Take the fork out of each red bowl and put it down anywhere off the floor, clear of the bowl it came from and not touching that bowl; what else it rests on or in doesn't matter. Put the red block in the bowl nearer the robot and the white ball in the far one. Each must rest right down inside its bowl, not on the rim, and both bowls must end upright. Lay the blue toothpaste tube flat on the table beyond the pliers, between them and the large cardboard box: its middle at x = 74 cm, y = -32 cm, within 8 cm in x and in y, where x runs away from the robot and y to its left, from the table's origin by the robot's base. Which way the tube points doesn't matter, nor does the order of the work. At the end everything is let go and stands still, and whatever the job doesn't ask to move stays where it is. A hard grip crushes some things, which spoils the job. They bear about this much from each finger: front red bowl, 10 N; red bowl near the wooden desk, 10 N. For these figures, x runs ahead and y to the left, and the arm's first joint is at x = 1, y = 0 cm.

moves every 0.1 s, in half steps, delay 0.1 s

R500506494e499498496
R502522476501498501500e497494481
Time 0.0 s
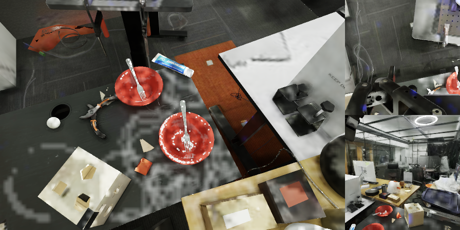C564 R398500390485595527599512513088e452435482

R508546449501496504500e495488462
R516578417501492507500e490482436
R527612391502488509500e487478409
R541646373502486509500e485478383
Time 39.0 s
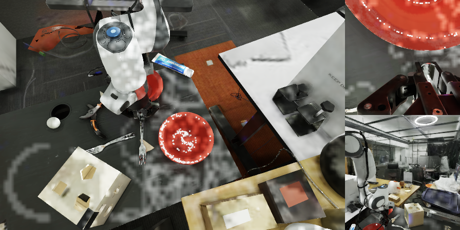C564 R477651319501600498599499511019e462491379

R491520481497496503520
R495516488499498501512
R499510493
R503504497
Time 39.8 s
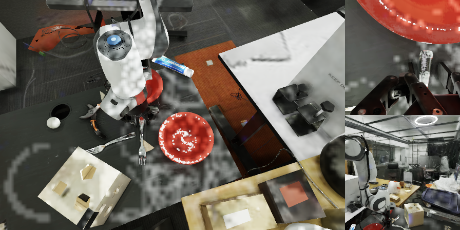C564 R476655317500600496599500513039e462494378

R498496504
R500496503
R496470504
R491446505
R470426506
R450412513
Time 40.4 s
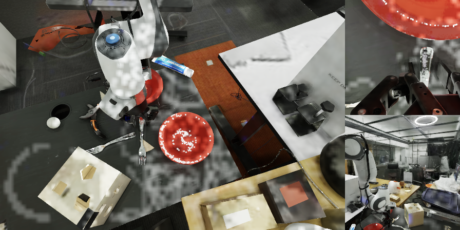C564 R476651315500600495599500512039e461492378

R433422518506498500500
R424436524506498500500
R421456526508498500528
R422470528508496500528
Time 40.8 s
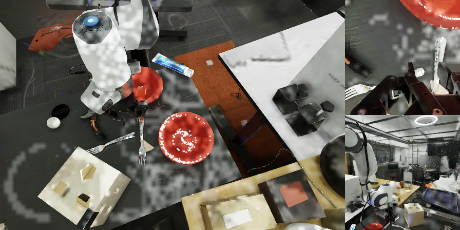C564 R464643314499600494599501511046e456485380

R425478525510496499525
R428480522509496498516
R428480519509496498507
R430478518507496499500
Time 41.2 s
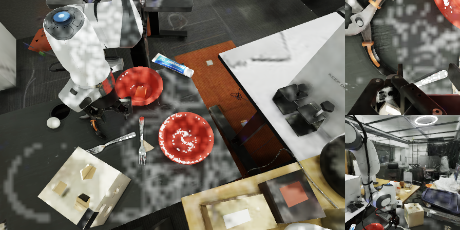C564 R453642315499600495599501512066e450483381

R433478518507496499500
R434478517507496499500
R434478517509494498500
R434480517507494496500
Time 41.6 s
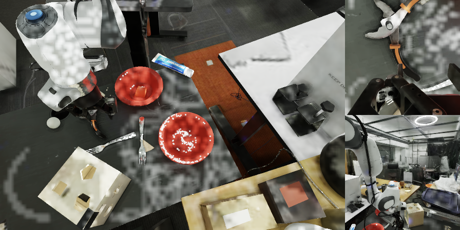C564 R442641315498600496599502512066e444482382

R431480514507496496500
R432480511507496496500
R432482508506496497500
R432482505506494497500
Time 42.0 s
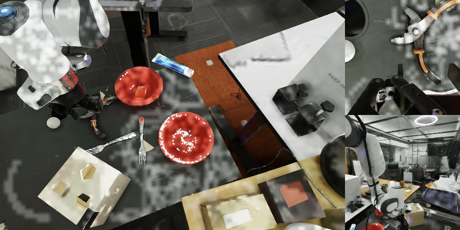C564 R429639316499600496599502512066e436482384

R433482504506494497500
R433482504507496499500
R432482503506496497500
R432484503506496497500
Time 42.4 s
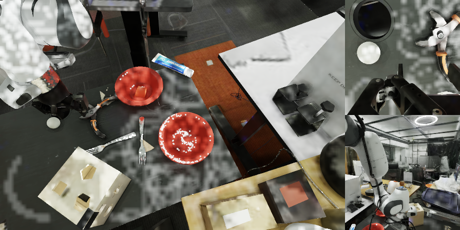C564 R420639316498600497599502513066e431482385

R430484504506494497500
R429486503506494497500
R452490504506496497500
R457494501506496497500
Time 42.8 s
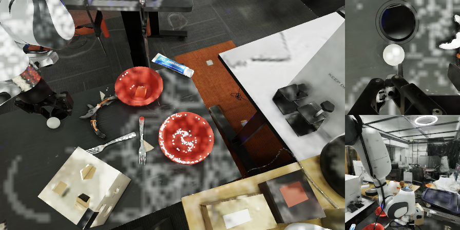C564 R409637316498600497599502513066e426482387

R463500501506496497500
R465502500506496497500
R472504499506496497500
R476512500504496496500
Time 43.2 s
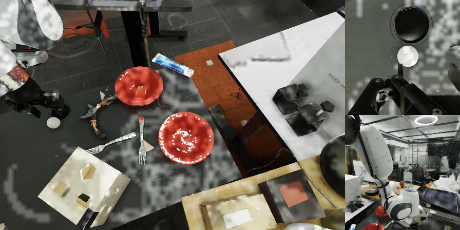C564 R404636316498600498599502514066e423482388

R482516501504496496500
R484520501504496496500
R484520501504496496500
R485520498504496496500
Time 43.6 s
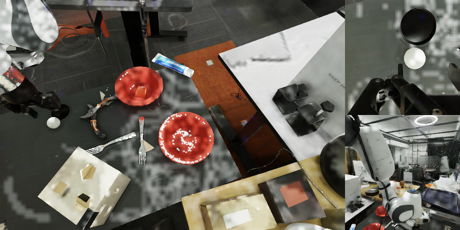C564 R401638316499600498599502514066e422484388

R485518498
R487516498
R490512498
R494508500
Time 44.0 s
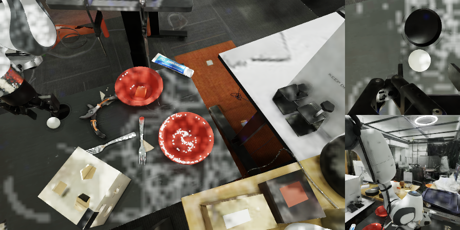C564 R400640316499600499599501514066e420486388

R497504500
hold
hold
R497502500
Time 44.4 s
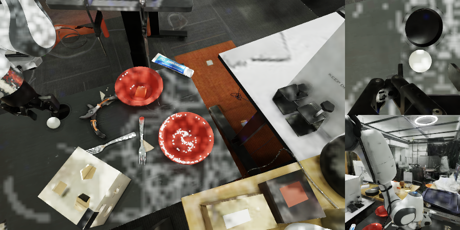C564 R400640316499600499599501515066e420486388

R496502501
hold
hold
R504502499
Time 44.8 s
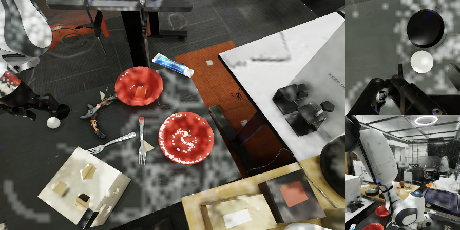C564 R399641316500600500599500516066e418487388

R504500499
hold
hold
hold
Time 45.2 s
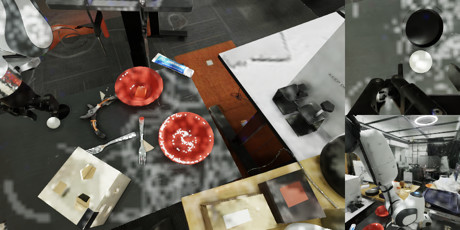C564 R399641316501600500599499516066e418488388

hold
R503516497
R507532493
R506532492
R505540493
R500538492
R496538493
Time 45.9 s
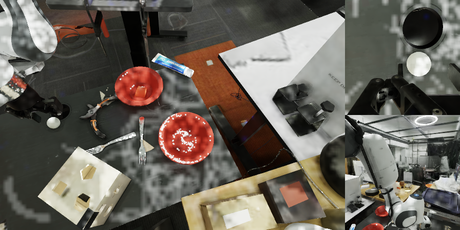C564 R401646316501600501599498516066e418492387

R495528491
R493526493
R493522493
R495522494
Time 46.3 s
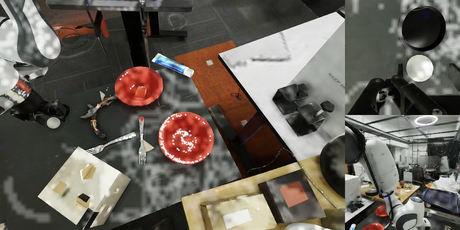C564 R401649316502600501599498516066e418495386

R495524494
R493524495
R492522494
R492516494497500506500
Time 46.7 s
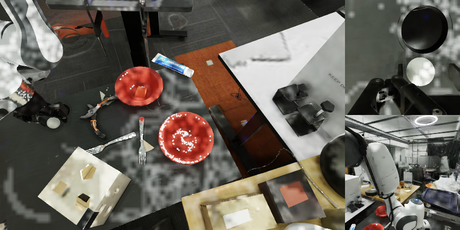C564 R401652316502600502599498516066e418497385

R492510491497500506500
R493506493496500504500
R493502493496500504500
R493502493
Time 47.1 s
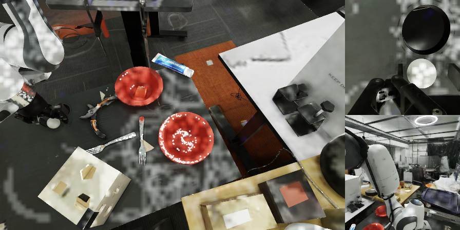C564 R401653316502600502599498516066e418498385

R492502494
R495502494
R497504497
R499504499499500501460
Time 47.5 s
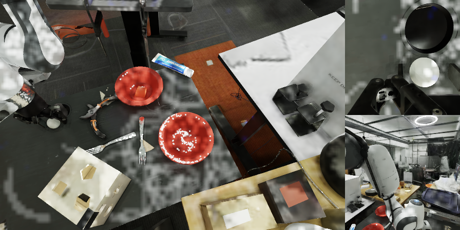C564 R400653315500600501599500517066e418498385

R500502500499502501460
R500500500500502500460
R500498500500502500460
R501498501500500500460
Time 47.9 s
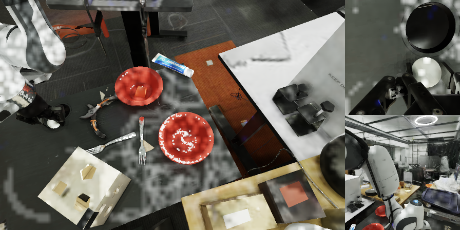C564 R400653315500600500599500517039e419498385

R501498501500500500461
R501498501500500500461
R501498501500500500461
hold
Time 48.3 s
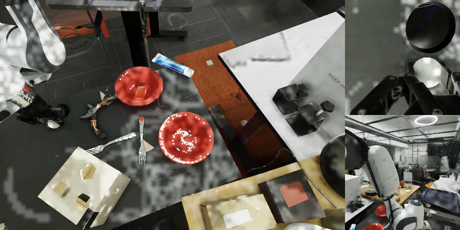C564 R400653314500600500599501517039e419496385

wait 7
R504472502
R510446502
R531422499501498499490
R552406498501496499490
R578418499501494499490
R593436504504492499490
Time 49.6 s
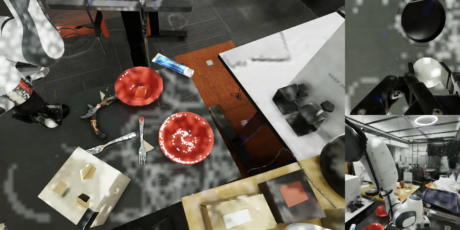C564 R405644312499600498598501518039e422491385

R602454507504492499490
R577470510504494499490
R575478508504494499490
R573480503504492499490
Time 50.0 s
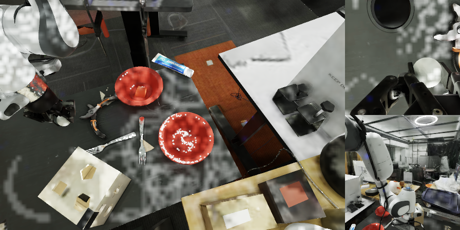C564 R419639311499600499598501522039e428485384

R582482501503492500490
R565482500503494500490
R572482499501494499490
R575482496501492499490
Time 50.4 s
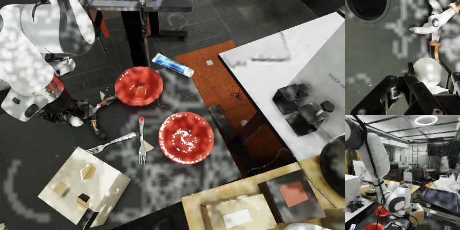C564 R430639310500600500597501525039e434484383

R584482497501492499490
R568484497501494499490
R572482496503494500490
R575482496503492500490
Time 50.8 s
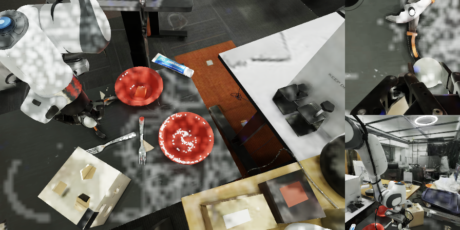C564 R442638309500600499596500529039e440483382

R585482495503492500490
R567484499503494500490
R564484499503494500490
R560484497503494500490
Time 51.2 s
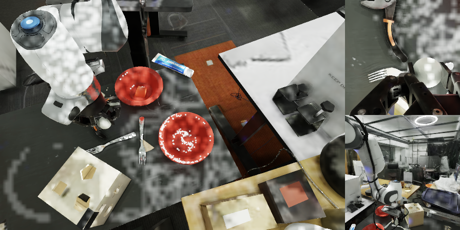C564 R455637308500600499594501533039e446483381

R568484495503492500490
R582482492503492500490
R591482490504490502490
R570484490504494502490
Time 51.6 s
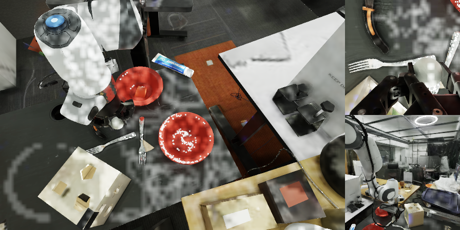C564 R465636307500600498593501536039e450482381

R563486491506494500490
R557488491507494502490
R567488490507494502490
R581488485507492502490
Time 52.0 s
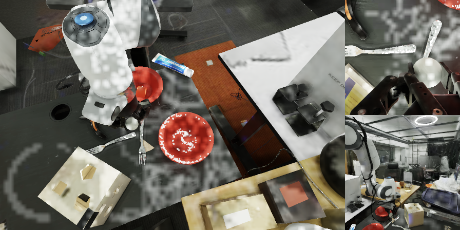C564 R475634306500600498592501539039e456482381

R593488486507492502490
R571494486504494502490
R571498486504494502490
R571500486504492502490
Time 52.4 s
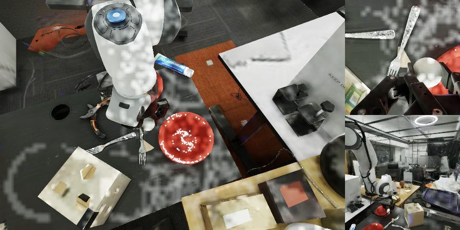C564 R488632305500600497590501543039e462482381

R581502485507492502490
R566504486507494502490
R572508483507494502490
R576514482507494502490
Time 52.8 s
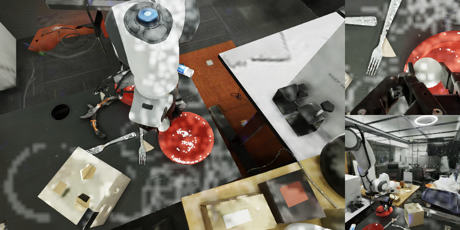C564 R500631303500600498588501547039e467484381

R586518481506492500490
R569518483504494502490
R559532484504494502490
R547546484506496503490
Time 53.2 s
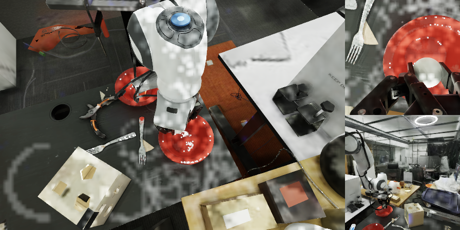C564 R511632302501600498587501550039e471488381

R536564483506496503490
R529576484506498503490
R518580487
R509580486
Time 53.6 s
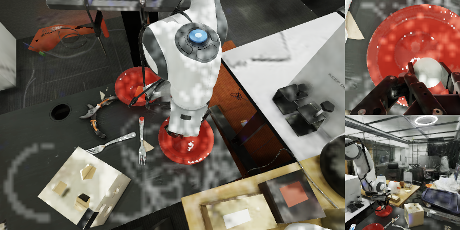C564 R516640302501600499586500551039e475495380

R502566485
R499552484
R499540484
R499534484
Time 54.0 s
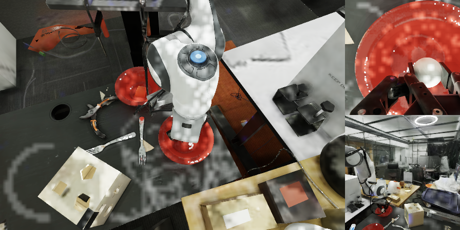C564 R516648302500600499586500551039e476503379

R501524486
R499516487
R499510490
R499508490
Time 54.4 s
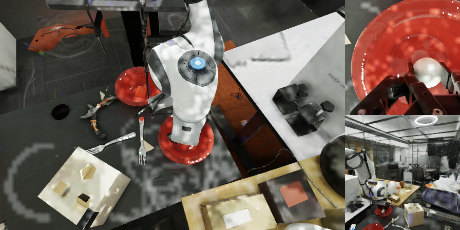C564 R516651301500600499586500551039e476506378

R498508491503500503520
R498508491503500503520
R497508494503500503520
R499506496503498500513
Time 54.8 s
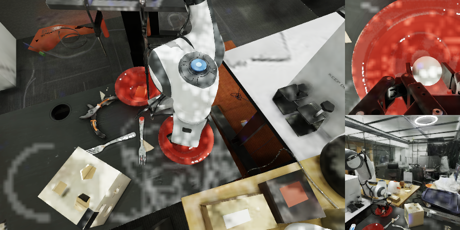C564 R516651301500600499586501551055e476507378

hold
hold
hold
hold
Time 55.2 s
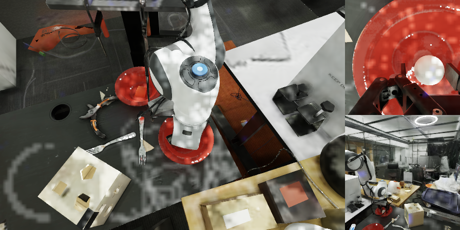C564 R516652300499600500586501551059e476508378

R500498503
R500498503
R500498503
R501498504
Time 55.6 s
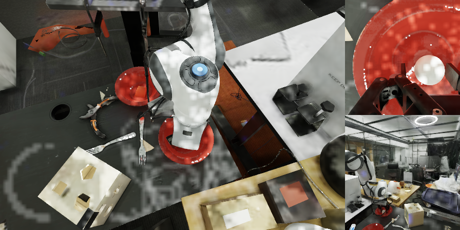C564 R516652300499600500585501552059e476508378

R501470507
R501444510
R497420532503496503500
R493404558504492504500
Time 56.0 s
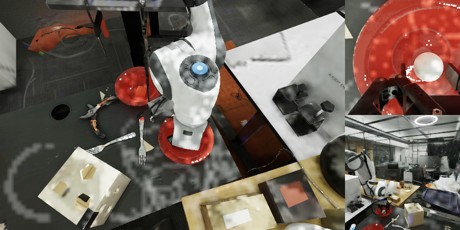C564 R517647300500600500585500552059e476503379

R491414582505488509500
R487430596507486510500
R482452611508484512500
R482468620507482513500
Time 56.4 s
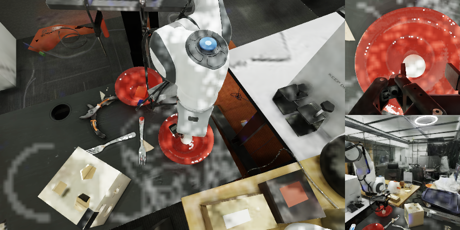C564 R517640310497600503581501558059e476493381

R480476624507482513500
R482478593501486510500
R481476588500486508500
R479476587500486508500
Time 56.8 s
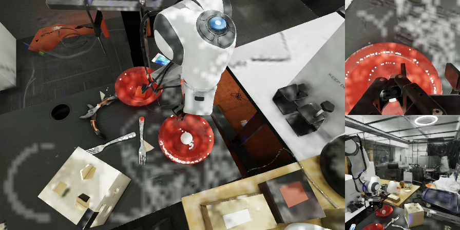C564 R517639324492599508576501565059e478486383

R480478597501484510500
R484478577498488507500
R484478580498488507500
R484478583498488507500
